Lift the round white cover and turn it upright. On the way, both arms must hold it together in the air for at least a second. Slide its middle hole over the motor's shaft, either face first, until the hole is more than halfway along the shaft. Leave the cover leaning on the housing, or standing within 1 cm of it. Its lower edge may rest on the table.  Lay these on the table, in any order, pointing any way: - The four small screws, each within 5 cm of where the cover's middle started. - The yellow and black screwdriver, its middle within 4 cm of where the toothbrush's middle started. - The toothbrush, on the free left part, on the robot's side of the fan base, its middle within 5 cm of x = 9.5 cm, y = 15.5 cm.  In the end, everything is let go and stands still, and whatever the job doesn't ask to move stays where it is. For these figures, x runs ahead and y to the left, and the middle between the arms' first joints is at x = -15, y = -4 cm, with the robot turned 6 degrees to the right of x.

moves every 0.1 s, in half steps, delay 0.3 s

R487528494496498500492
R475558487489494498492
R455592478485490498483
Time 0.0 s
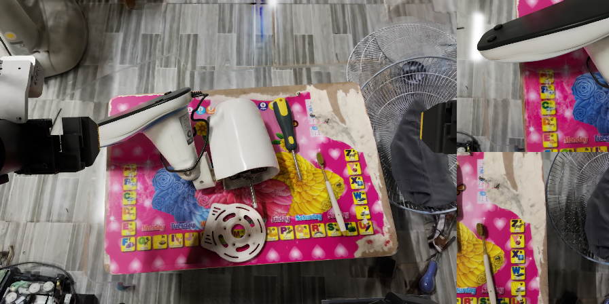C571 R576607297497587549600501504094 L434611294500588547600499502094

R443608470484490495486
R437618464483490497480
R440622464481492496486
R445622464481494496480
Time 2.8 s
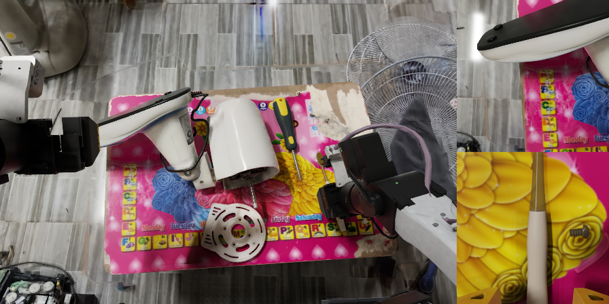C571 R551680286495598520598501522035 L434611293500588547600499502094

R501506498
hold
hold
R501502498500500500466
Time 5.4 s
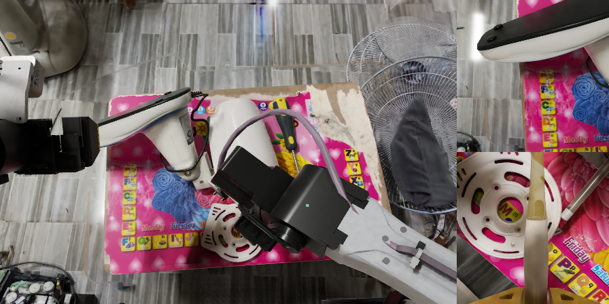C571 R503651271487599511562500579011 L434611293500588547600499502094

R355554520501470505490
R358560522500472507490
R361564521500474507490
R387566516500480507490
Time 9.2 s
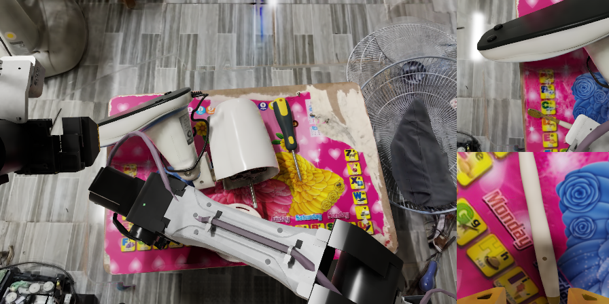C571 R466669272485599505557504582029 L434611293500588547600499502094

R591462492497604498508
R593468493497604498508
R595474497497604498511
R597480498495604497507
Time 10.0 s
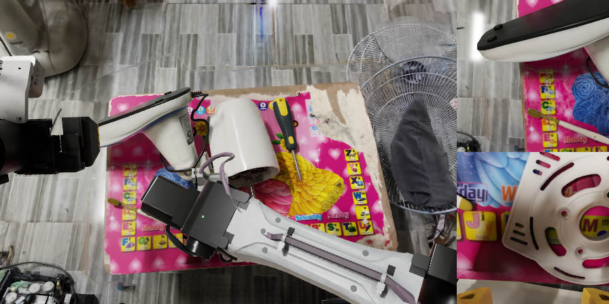C571 R493663266497600503600503496047 L434611293500588547600499502094

R558492493497564498505
R546494493498550499500
R534494495500532500500
R525494497500520500500
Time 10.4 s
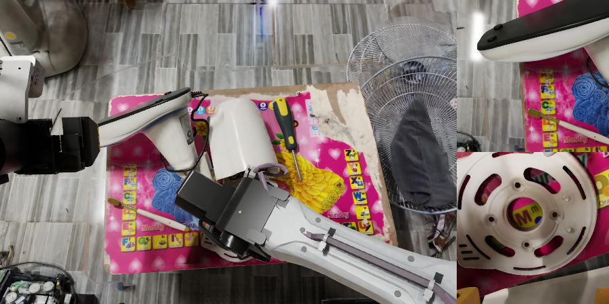C571 R502663266500600501592500460057 L434611293500588547600499502094

R522492499501512498500
R520494498501510498500
R519492500503508499500
R519492500503508499500
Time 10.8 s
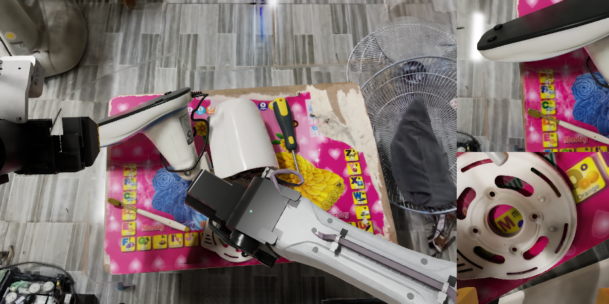C571 R505663265500600499585500448058 L434611293500588547600499502094

R516494500
R511498502
R508500502
R506500501
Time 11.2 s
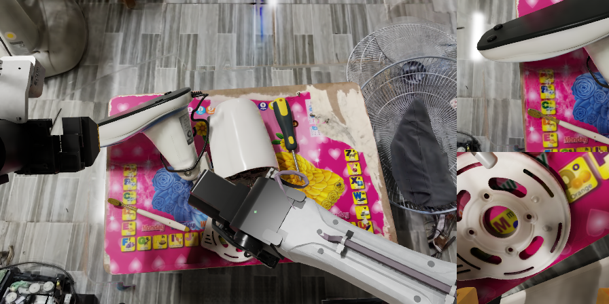C571 R506662265500600499584500446058 L434611293500588547600499502094

hold
hold
hold
hold
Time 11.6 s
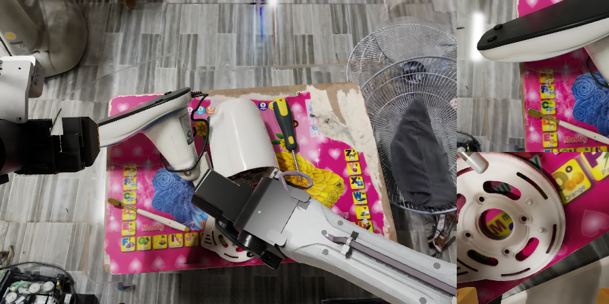C571 R507662265500600500583500444058 L434611293500588547600499502094

hold
hold
R502534501
R502568501
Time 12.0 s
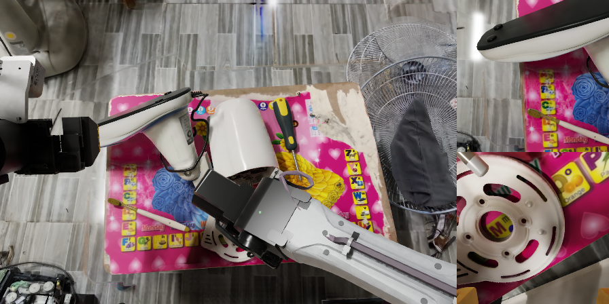C571 R507662265500600500583500444058 L434611293500588547600499502094

R503590502
R504598500
R505584499494498494500
R508568495495498492500
R504546498496498495500
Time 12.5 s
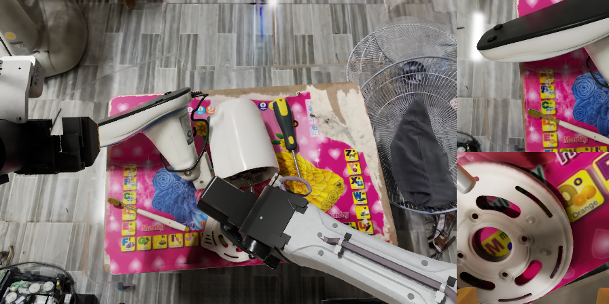C571 R507671265498600502583503444058 L434611293500588547600499502094

R501536498
R501526498496498495500
R501520498
R501518498
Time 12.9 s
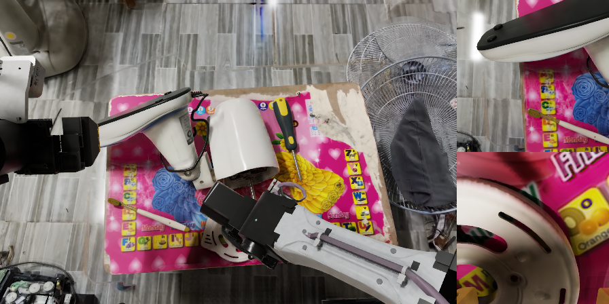C571 R508680265499600501582502443058 L434611293500588547600499502094

R500518500
R500518500
R501514498
R498506499
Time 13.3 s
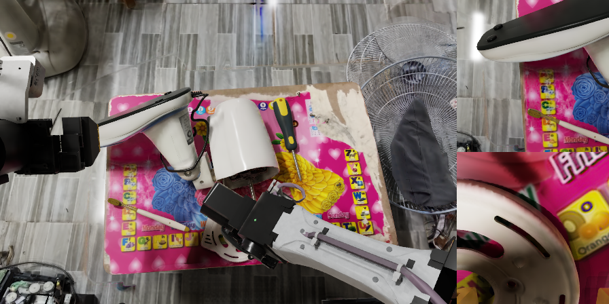C571 R508681265499600501582501443058 L434611293500588547600499502094

hold
hold
hold
hold
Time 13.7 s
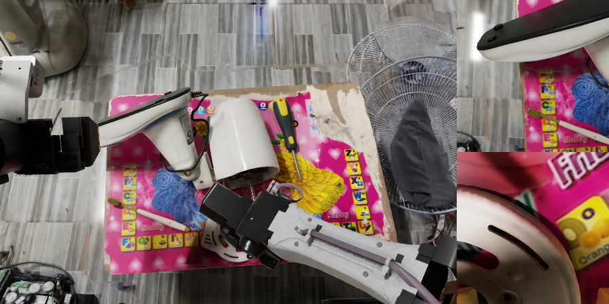C571 R509683265501600500583499444058 L434611293500588547600499502094

hold
R498500499499500502460
R498500499499500502460
R498500499500500500460
R501500498500500500460
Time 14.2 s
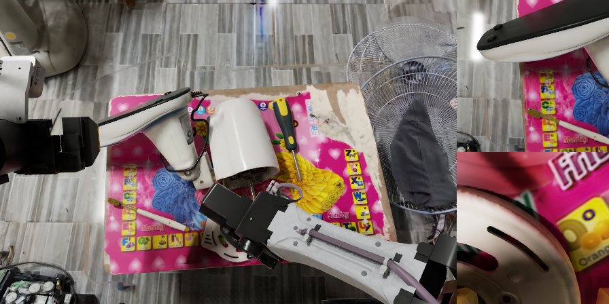C571 R508683265501600500583499444047 L434611293500588547600499502094

R500500500500500500460
R499490483
R496482467
R495458457
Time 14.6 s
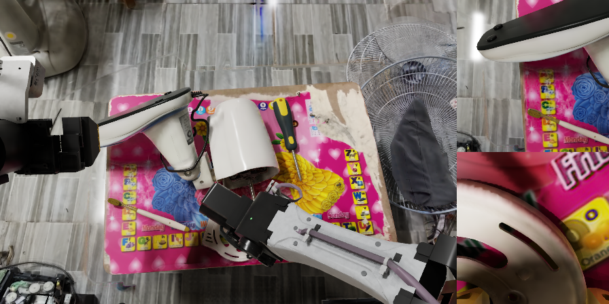C571 R508683265501600500583499444046 L434611293500588547600499502094

R494434452
R491406464503504507490
R482386480506504513490
R496380502506502520490 L516506512504514505500
R520384517505500522490 L533512522510526511500
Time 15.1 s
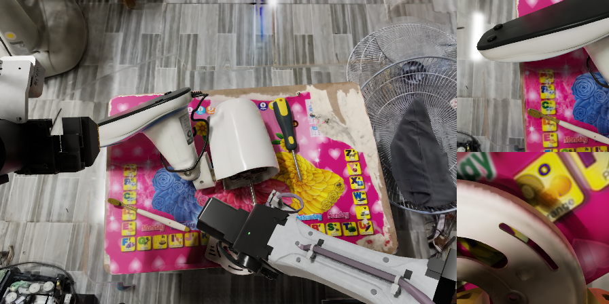C571 R511679258506600497584493446046 L434611293500588547600499502094

R553400532503494523490 L557520537516546519493
R570414547502490524490 L570522540521558527493
R579426555499484525490 L578520538524566531491
R583434552498478527490 L580524534524568533494
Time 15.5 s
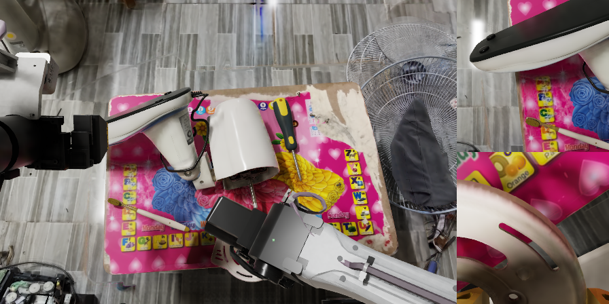C571 R515663257503600497583495444046 L438613297502587549600501494093

R578444564499472529490 L584524527527568533492
R572448574501466533490 L585524521527568533495
R565458586500462535490 L591522513529568534492
R561470593500458535490 L594522507531568533494
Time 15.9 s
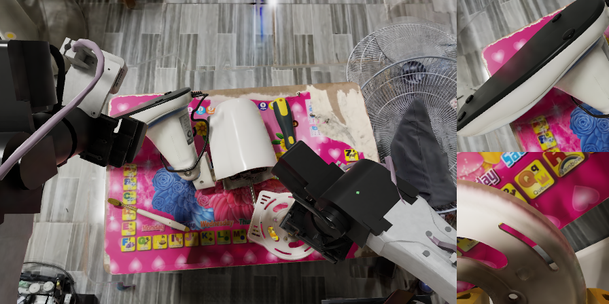C571 R532655266496600492582499442046 L452618306510580559591517462081

R554484596497458536490 L598522501533568534492
R550486595500458535490 L596522495535566535495
R533486581504464533490 L599522487538564534494
R523486566507470527490 L597522482539564533500
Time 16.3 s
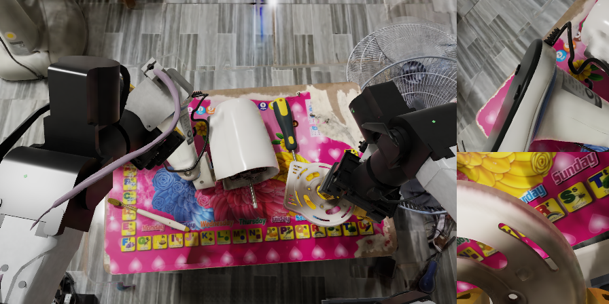C571 R547651280483598486585507448046 L469623310522572566568537437071

R509482543508478521490 L597522470540564531500
R504482533507484516490 L597520463542562530500
R495482520507490511490 L595520450545562530500
R492484516506494509490 L592518444548560529500
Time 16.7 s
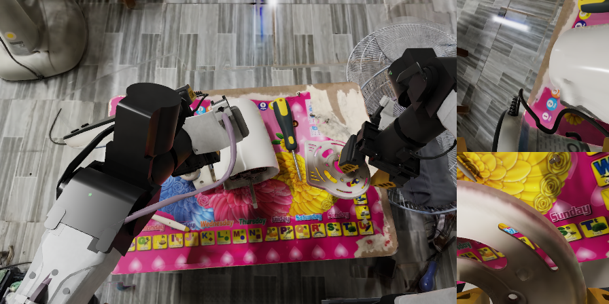C571 R555652292473594478590517461046 L490628309539562569532561427064

R493484512506498506490 L588518436550560526500
R493484512506500506490 L586518431551558524500
R493484512506500506490 L579520419552558522500
R494484510506500506490 L577520411555556521500
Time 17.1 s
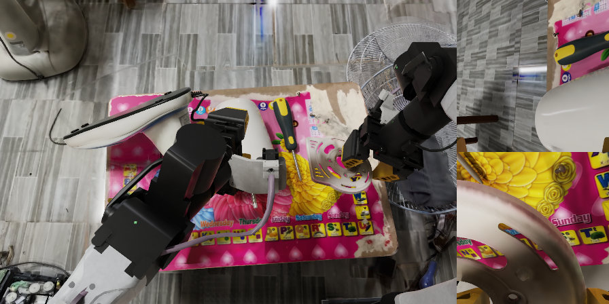C571 R556652293471593477591520464046 L506631301554552567504577437064

R495488509 L576526436547546519500
R497492505 L577532465540536515500
R499494502 L563540501525520513495
L547550515511510513495
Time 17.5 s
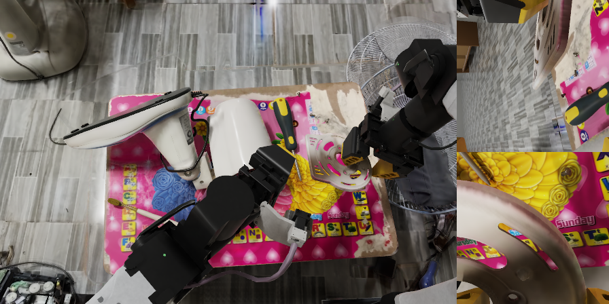C571 R555650294470593479591522465046 L523635286573538557479592466064

L531534519505504508489
L527512517505502503491
L524492514505500499491
L522484513507500497495
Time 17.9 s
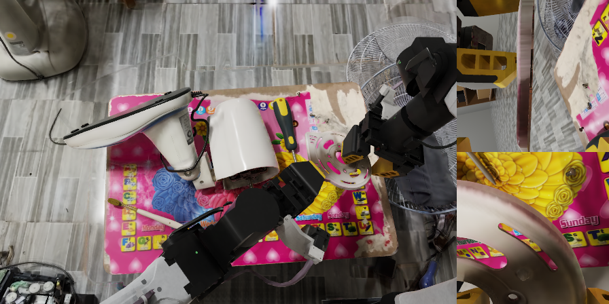C571 R555650295469593480591523465046 L532643287575538554471593476055

L519480511505500496500
L515480509
L514478508
L514478508
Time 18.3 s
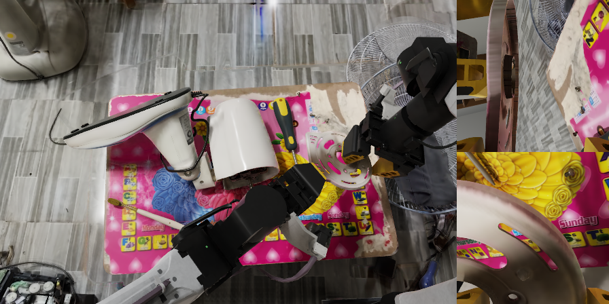C571 R555650295469593480591523465046 L534645288575538554470592477047

L514478508505500496500
L514478508505500496500
L510480506
L507484504
L503490502
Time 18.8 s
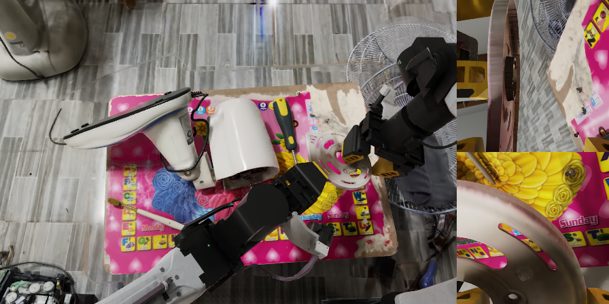C571 R555650295468593480591523465046 L534645289575538554470593477047

L502496501
hold
hold
hold
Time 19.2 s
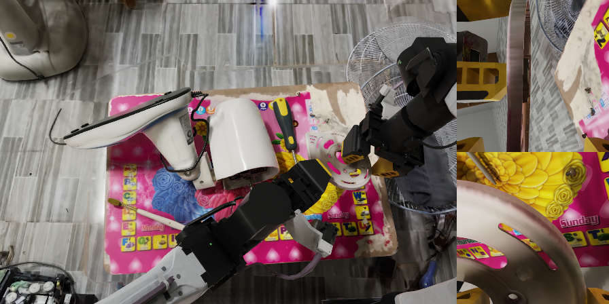C571 R555650295468593480591523465046 L535643289575536555471593478047

hold
L502492501500500500476
L503486502500500500476
L503488502500500500467
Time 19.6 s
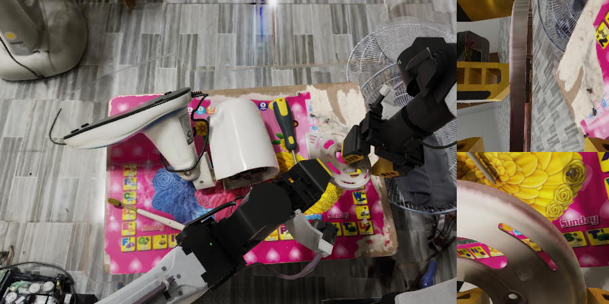C571 R555650295468593480591523465046 L535643289576536555471593478047

L500494500500500500477
L498500499499500502493
L498500499497500501493
L498500499497500501493
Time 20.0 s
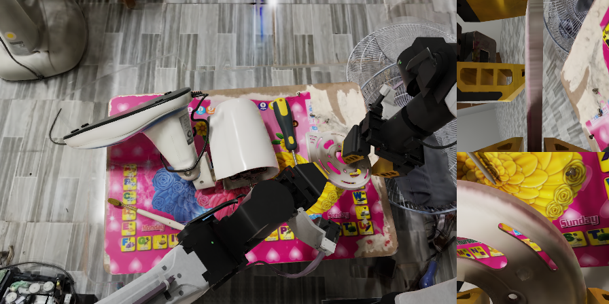C571 R555650295468593480591523465046 L536641290576535555472594479008

hold
hold
hold
hold
